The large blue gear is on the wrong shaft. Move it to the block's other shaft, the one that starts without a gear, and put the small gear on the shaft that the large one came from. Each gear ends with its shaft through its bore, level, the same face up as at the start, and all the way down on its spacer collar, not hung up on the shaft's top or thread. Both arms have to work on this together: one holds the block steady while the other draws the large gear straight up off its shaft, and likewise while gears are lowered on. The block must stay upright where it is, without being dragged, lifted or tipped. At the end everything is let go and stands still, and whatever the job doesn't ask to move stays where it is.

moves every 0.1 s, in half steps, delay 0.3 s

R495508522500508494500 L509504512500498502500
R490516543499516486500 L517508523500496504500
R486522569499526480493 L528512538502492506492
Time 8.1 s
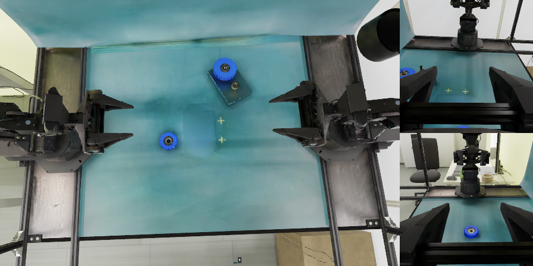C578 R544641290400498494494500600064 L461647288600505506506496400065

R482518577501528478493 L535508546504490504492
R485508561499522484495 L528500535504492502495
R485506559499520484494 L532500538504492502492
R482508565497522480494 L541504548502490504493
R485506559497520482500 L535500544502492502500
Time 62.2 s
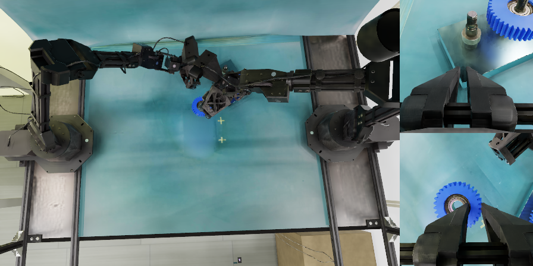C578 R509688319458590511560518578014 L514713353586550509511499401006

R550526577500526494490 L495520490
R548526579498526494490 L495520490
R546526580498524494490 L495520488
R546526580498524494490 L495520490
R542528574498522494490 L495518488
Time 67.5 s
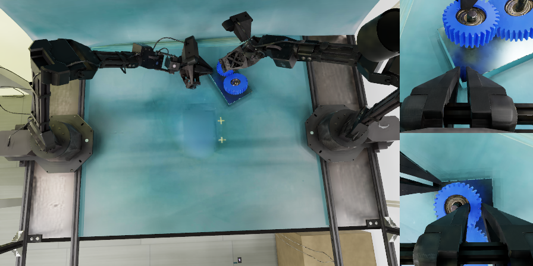C578 R529703355470592525587516547013 L514713353586550509511499401006

R504502498500498498490 L495520488
R499506490496496498490 L495520488
R502506496498498498490 L495522488
R504506500502500496490 L495520488
R502508500 L493522490
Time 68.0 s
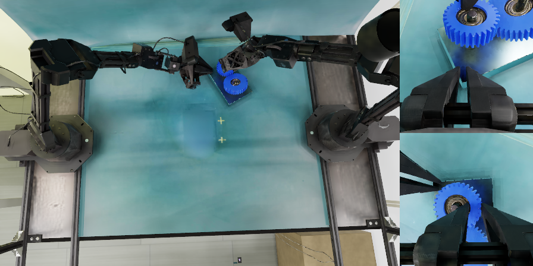C578 R529703355470592525587516547013 L514713353586550509511499401006

R504514494498498496490 L495520488
R502518496 L495520488
R502524496496498496490 L495520490
R500500500500500500490 L495520488
R500500500 L495520488
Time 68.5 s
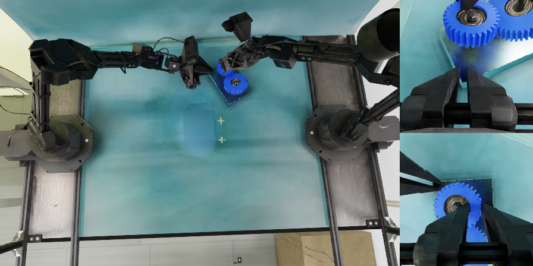C578 R529703356470592526587516546013 L514713353586550509511499401006

L495520490
L495520488
R498490498500500502490 L495518488
R496478500502500504490 L495520488
R496470500502500506490 L495520488
R496462500504498508490 L497518490
R496460500504500508490 L495518490
R496460500504500506490 L495520490
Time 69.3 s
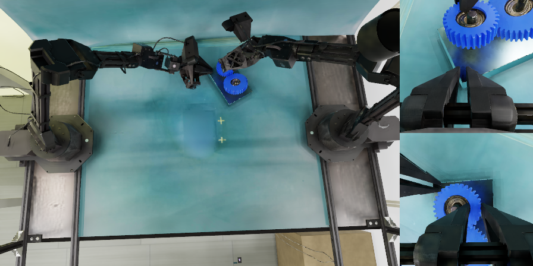C578 R529702356470592526587516546013 L514713353586550509511499401006

R498460500504498506490 L495518488
R496460500504500508490 L495520490
R496468500502500506490 L495520488
R498482500 L495520490
R500488500 L493520490
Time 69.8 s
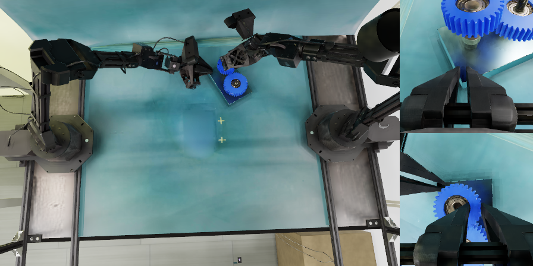C578 R529697356468591527587517546013 L514713353586550509511499401006

R496486500 L495518488
R496484502 L495520490
R496484502 L495520488
R496486500 L497518490
R496482502 L495518490
R496486502 L495522488
R498492500 L495520488
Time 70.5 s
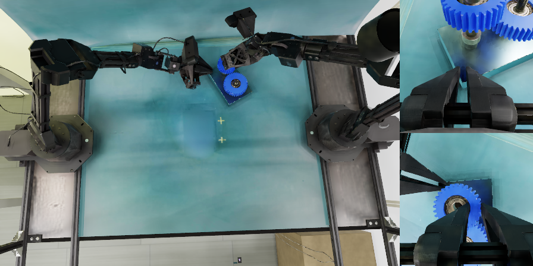C578 R529697355467591527587518546013 L514713353586550509511499401006

R498496500 L495520490
L495520488
L495520488
L495520490
R498498500506508498490 L495520490
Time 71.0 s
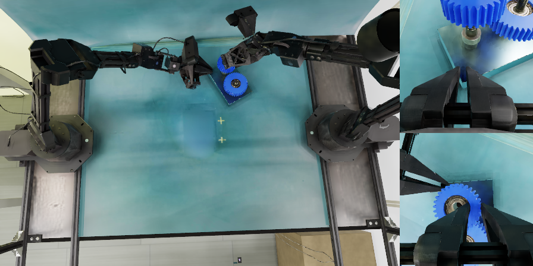C578 R529695355466590528587518546013 L514713353586550509511499401006

R496502498512518497490 L495522488
R496508492510512497490 L495522488
R497514486506500496490 L495520488
R504518492 L495520488
R504516494 L495520488
R502512492 L495520490
R502512494 L495520488
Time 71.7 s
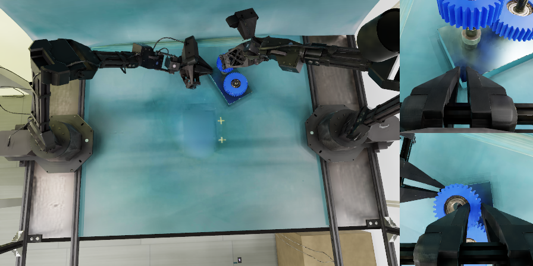C578 R529695356469588535590515540013 L514713353586550509511499401006

R502512494 L495520488
R500512494 L495520488
R502512494 L495520488
R500510494 L495520488
R500508498 L495518488
R502506500 L495520490
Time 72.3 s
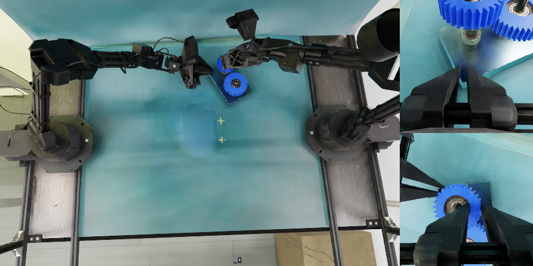C578 R529696355470589535590515540013 L514713353586550509511499401006

L495520490
L495520490
L495518488
L495522488
L495518488
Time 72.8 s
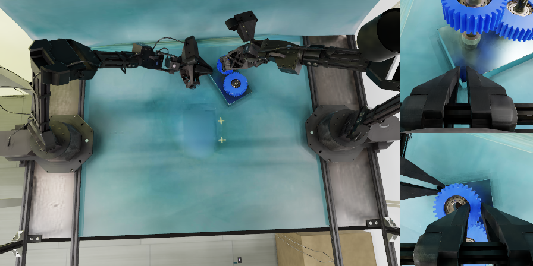C578 R529697355470589535590514540013 L514713353586550509511499401006

L495520490
L497520490
L495522488
L495520488
R500502502 L495520488
R500504502 L495520488
R498510502 L495518488
R500514502 L495520490
R500512502 L495518490
R502512502498500498490 L495520488
R502514502 L495518488
R502514500498500496490 L495520488
R500514502 L497520488
